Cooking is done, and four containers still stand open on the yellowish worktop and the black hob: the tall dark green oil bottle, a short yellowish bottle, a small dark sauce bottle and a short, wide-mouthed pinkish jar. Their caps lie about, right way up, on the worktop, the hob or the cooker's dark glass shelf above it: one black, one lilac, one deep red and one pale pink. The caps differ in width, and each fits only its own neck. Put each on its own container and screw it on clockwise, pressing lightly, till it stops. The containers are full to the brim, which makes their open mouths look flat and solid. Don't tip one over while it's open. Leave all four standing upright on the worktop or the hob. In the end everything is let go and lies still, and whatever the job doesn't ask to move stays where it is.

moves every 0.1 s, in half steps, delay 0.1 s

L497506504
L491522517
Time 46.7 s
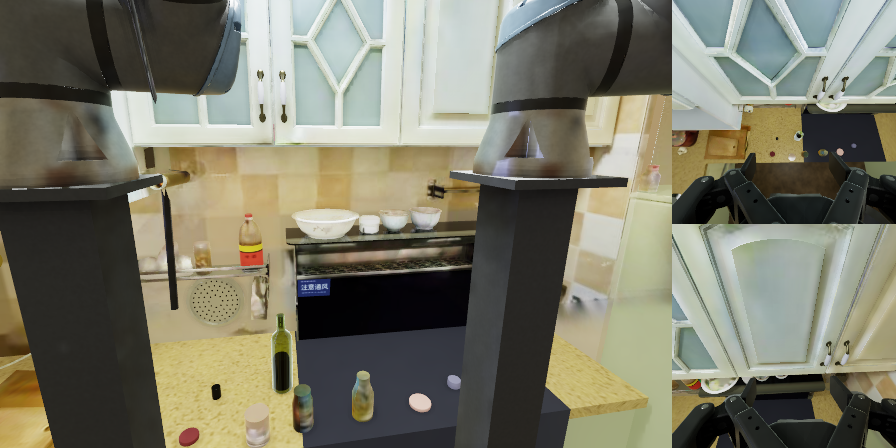C513 R613408472489554583599499513088 L426411442494589545599499516087

L480548537496500499500
L465580561494500499500
L454618581490500500500
L444656594488500500500
L436694601486500500500
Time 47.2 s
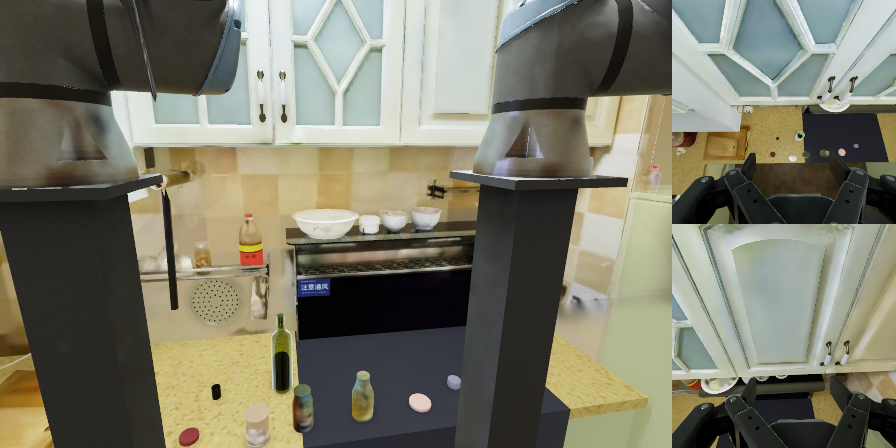C513 R613408472489554583599499513088 L422419449494590543599499516087

L433730598484500499500
L447686572488500500500
L449708560486498500500
L454730545484498499500
L457766529482498499500
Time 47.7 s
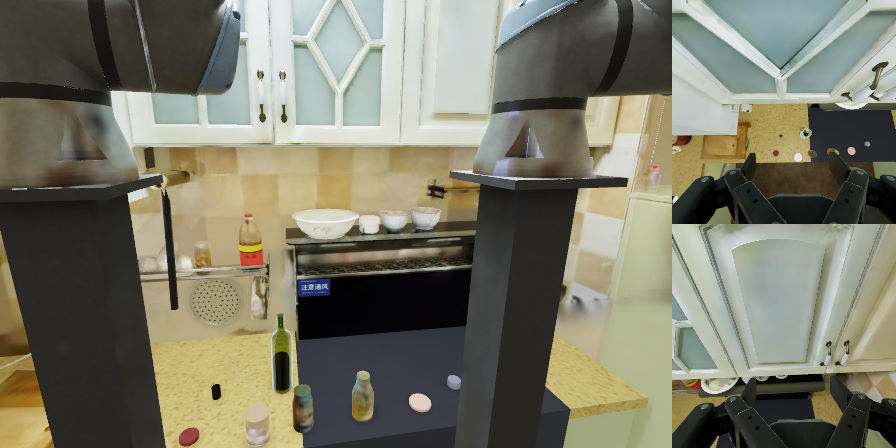C513 R613408472489554583599499513088 L413449462494593537599500516087

L469718517486500498500
L474734496484500497500
L484742473484500497500
L493762448482500497500
L498706451484500497500
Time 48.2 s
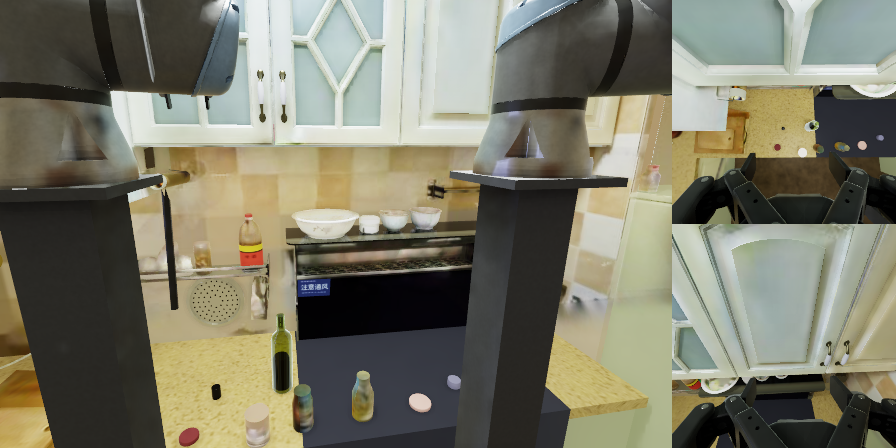C513 R613408472489554583599499513088 L408485464495596529599500517087

L508706430484500497500
L517698412484500497500
L524700391482500497500
L533692376482500497500
L539672367482500497500
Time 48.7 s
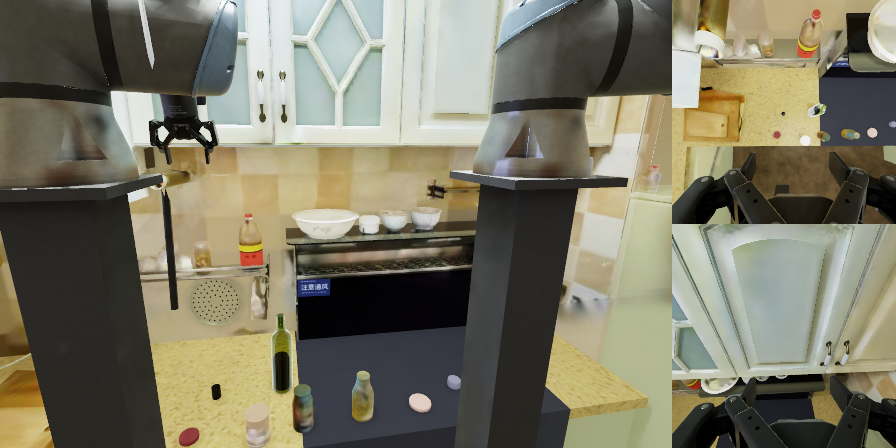C513 R613408472489554583599499513088 L410517453497598521599500517087

L541644367484502497500
L541616375484502497500
L537590389486502498500
L532566408490500498500
L523544433492500499500
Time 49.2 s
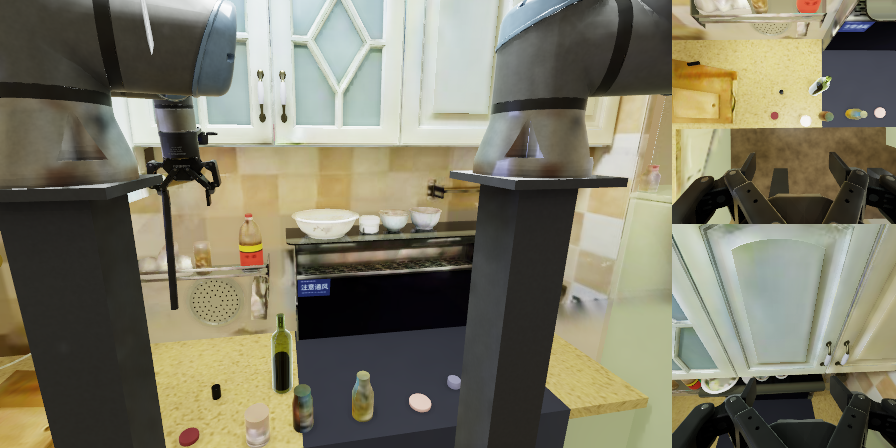C513 R613408472489554583599499513088 L415538435498599512599500516087

L515526458
L508514475
L504508487
L501504494
hold
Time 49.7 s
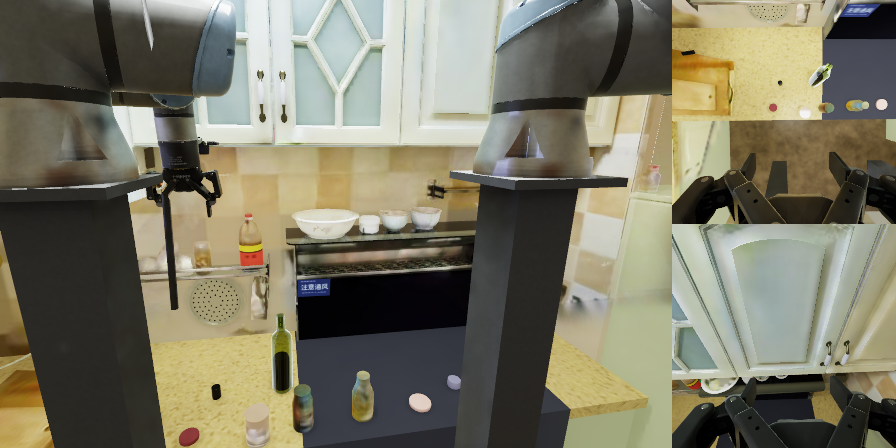C513 R613408472489554583599499513088 L418542428499600510599500516087

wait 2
R497508506498498500500
R486532524494496497500
R465568549489490494500
R438614577482482489500
R406662600472474483500
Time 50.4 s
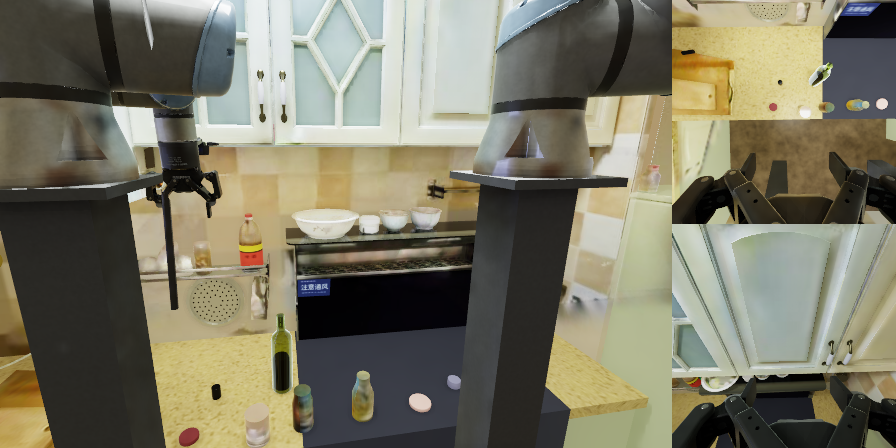C513 R612412474488556582599499515088 L418543428499600510599500516087

R371706614467466476500
R390672589473470479500
R362698586470466473500
R336724574467460464500
R363682554475466469500
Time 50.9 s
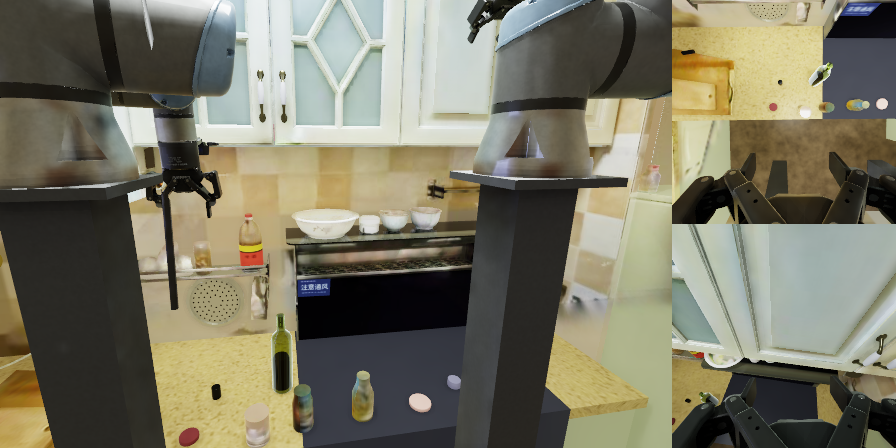C513 R595438489483569571595492530088 L418543428499600510599500516087

R335710541472458461500
R314730519471452455500
R348686509478460462500
R332704488477454454500
R327710467480448448500
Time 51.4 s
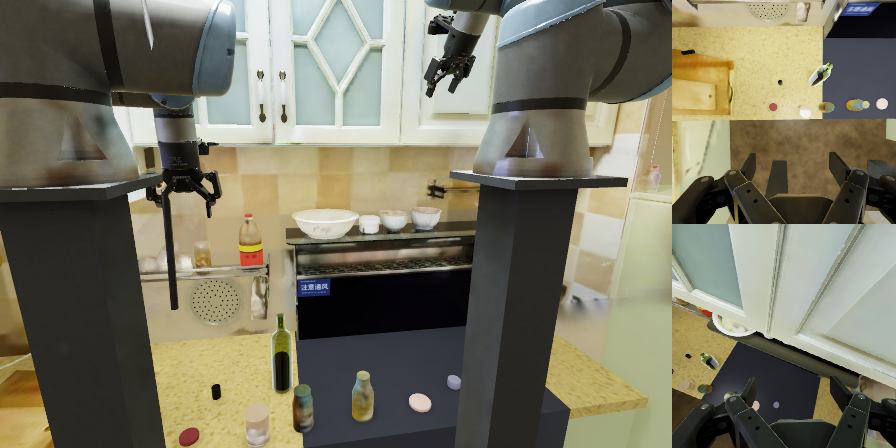C513 R571469496484581556583480552088 L418543428499600510599500516087

R364666467485458457500
R361672448488452451500
R367668435491448448500
R369666421493444444500
R380656417497442443500
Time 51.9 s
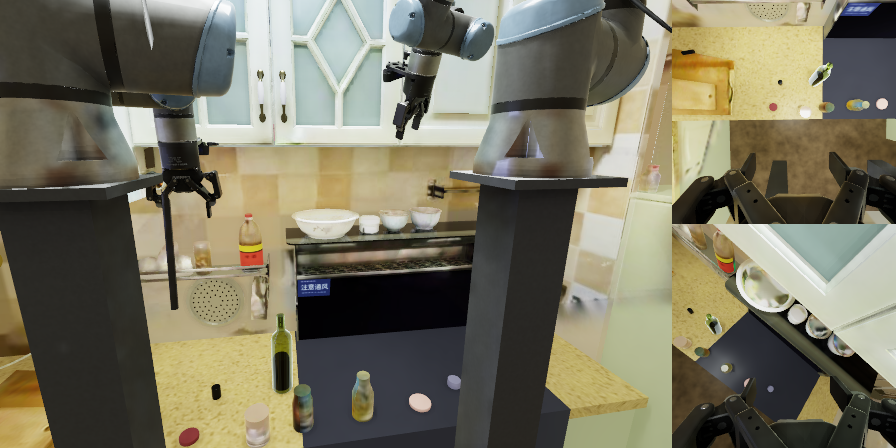C513 R548497490493588546561467572088 L418543428499600510599500516087

R398632418501446447500
R422604430503454456500
R446574446503466468500
R467546466502478478500
R481526481502486488500
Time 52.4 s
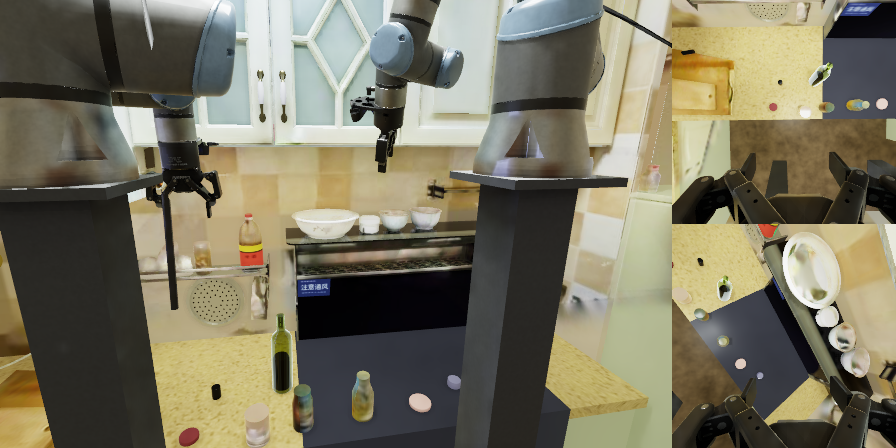C513 R534515479504589546531456584088 L418543428499600510599500516087

R491512490501492494500
R497506495
hold
hold
hold
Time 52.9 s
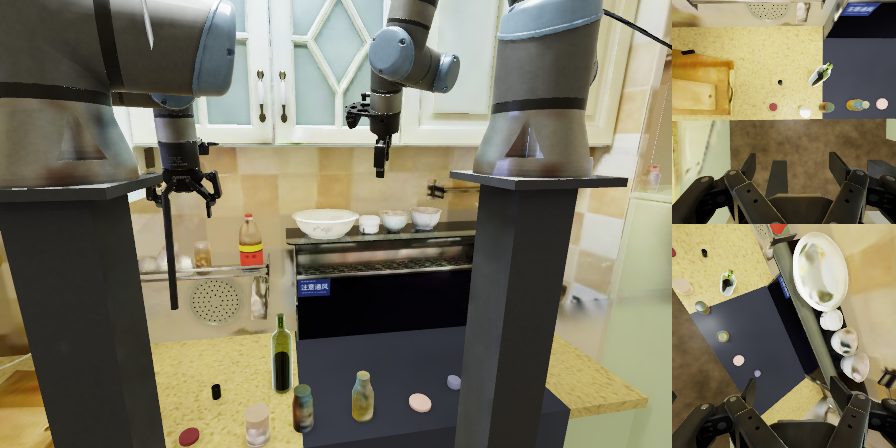C513 R532518477505589546526454585088 L418543428499600510599500516087

R495502503
R482508511501496496500
R459516526500492490500
R430528543501486484500
R401544560502478478500
R372562574502472474500
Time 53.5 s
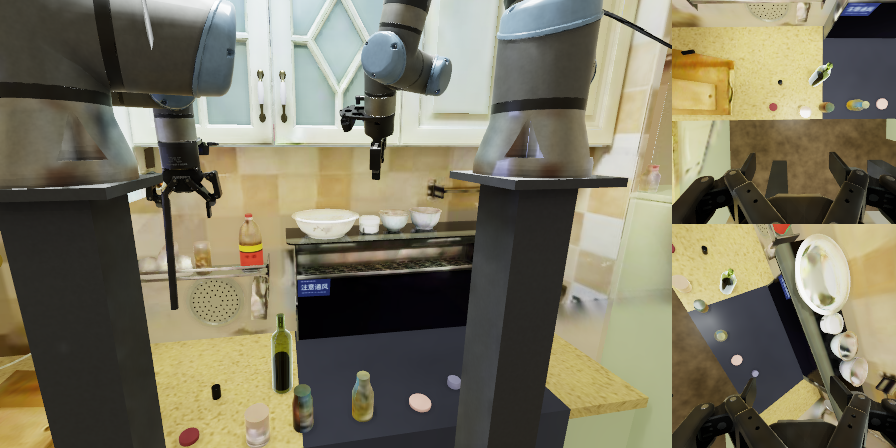C513 R528520480506588546521453586088 L418543428499600510599500516087

R344584583503464468500
R321608590504460462500
R303634589503454458500
R345610567504464466500
R336632562504460462500
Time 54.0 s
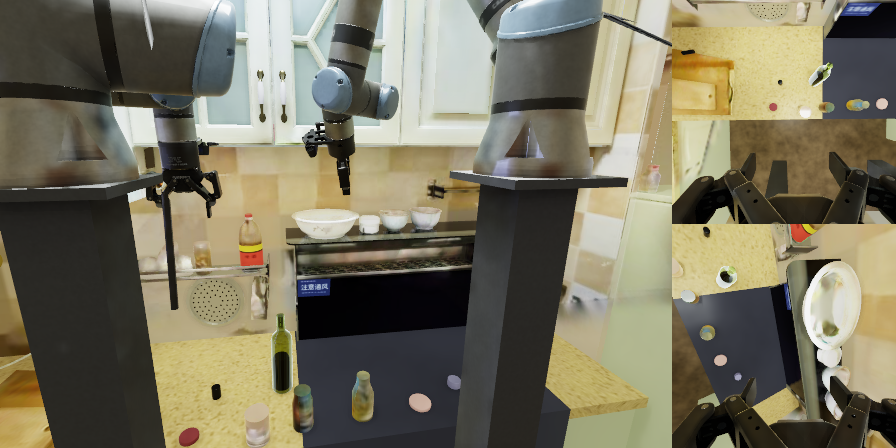C513 R505533492512586550497450587088 L418543428499600510599500516087

R329656554505458460500
R311692549504450454500
R350658536502460462500
R348684525503456458500
R350706513504454454500
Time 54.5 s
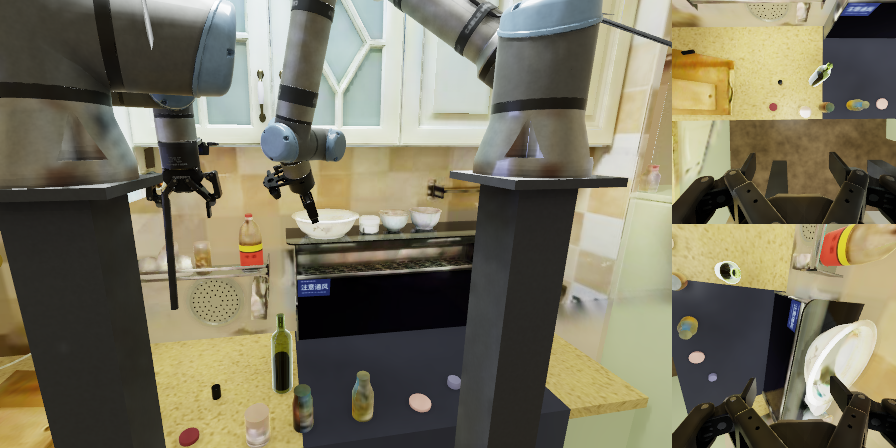C513 R477558501519581555465453581088 L418543428499600510599500516087

R383668507504464464500
R381696496505458458500
R387718485506456454500
R389748471506450450500
R417700474505460460500
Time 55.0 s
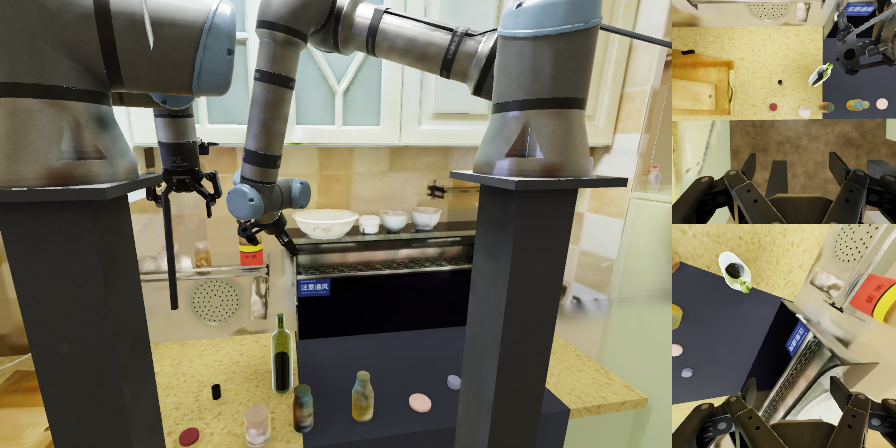C513 R460584501523576561441461571088 L418543428499600510599500516087

R431710464505458458500
R446714457505458456500
R458728448506454452500
R473732441506454450500
R490724438506456452500
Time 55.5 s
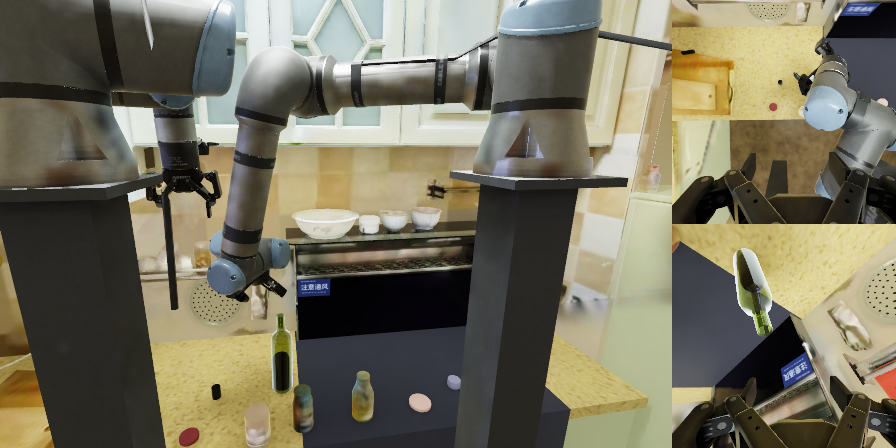C513 R449618495525569568419475554087 L418543428499600510599500516087

R504704440506460454500
R516678444507464461500
R520648451506470466500
R521616461505476472500
R517582470503482480500
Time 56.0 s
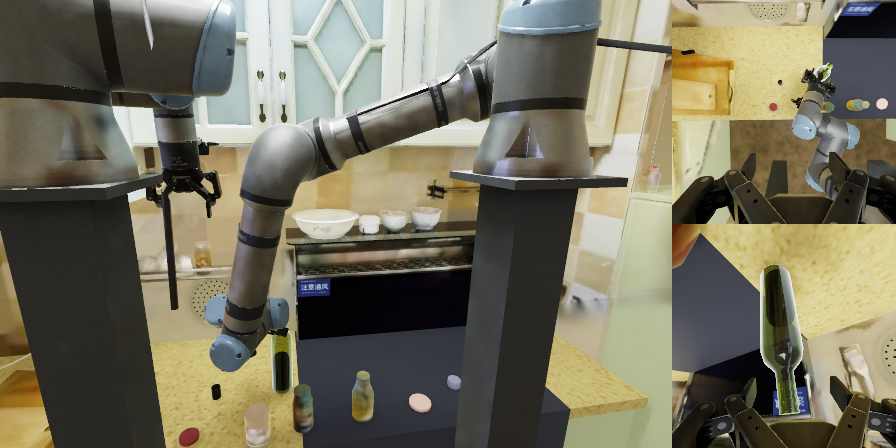C513 R450649486524560576406495534087 L418543428499600510599500516087

R513552482502488486500
R508530489501494492500
R503516494
R500508498
hold
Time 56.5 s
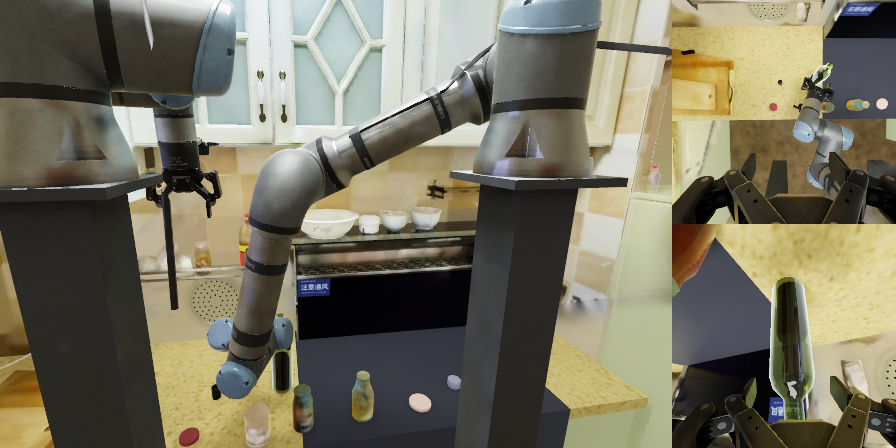C513 R451655484524558578404500530087 L418543428499600510599500516087

hold
hold
L497504506
L488512522500492500500
L471528550502484502500
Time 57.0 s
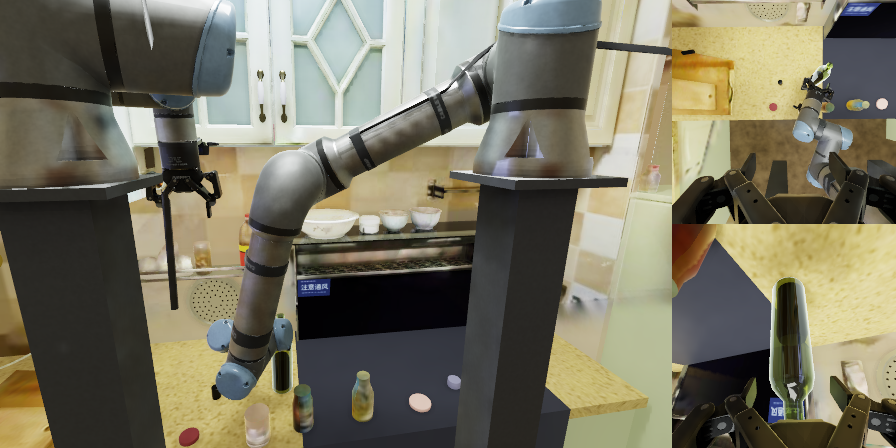C513 R451656484524558578404500530087 L418543428499600510599500516087

L454550581502474502500
L436576615502464502500
L423600645503454505500
L413628670503444505500
L406656685505436505500
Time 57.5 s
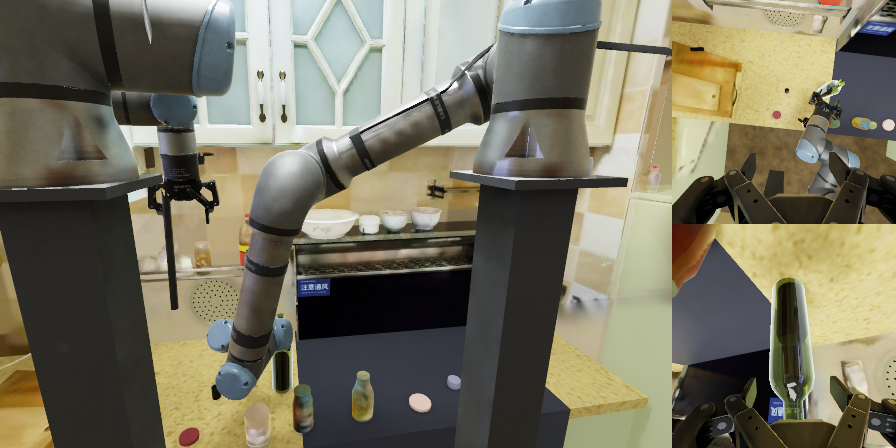C513 R451656484524558578404500530087 L410551441496599510595501530087

L427628644506450503500
L428648648506444503500
L430668651508440503500
L428700660510432504500
L444666627508446503500
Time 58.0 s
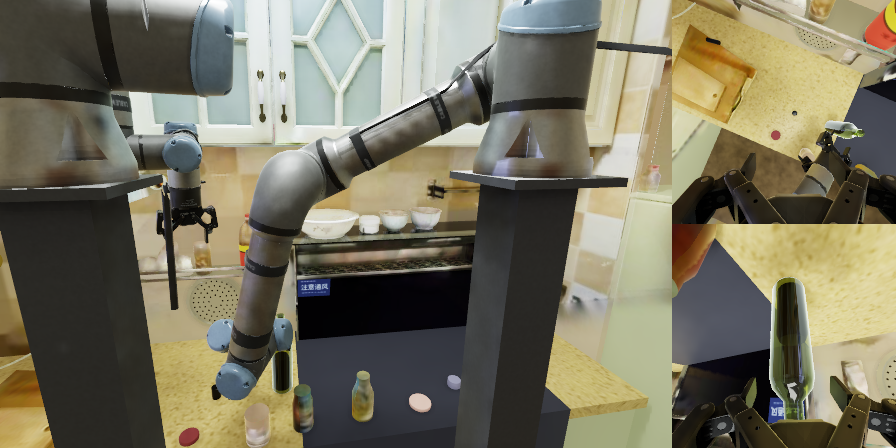C513 R451656484524558578404500530087 L398572466491599512582501557087

L447684623510442504500
L454698614510438502500
L457720612512432502500
L462734605514430502500
L471736590516430503500
